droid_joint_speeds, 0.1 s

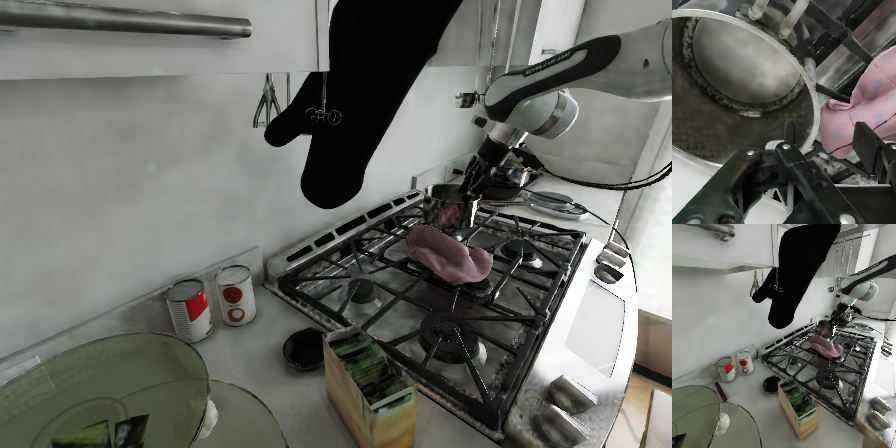R joints -11 18 -21 -97 31 127 -87, 651 -293 178, 38 12 -92, -62 77 -15, 46. Camera 274 561 503, 65 -62 -43, -69 -72 -1

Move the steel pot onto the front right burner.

[-0.01, 0.01, 0.01, 0.02, 0.00, -0.01, 0.01, 0.47]
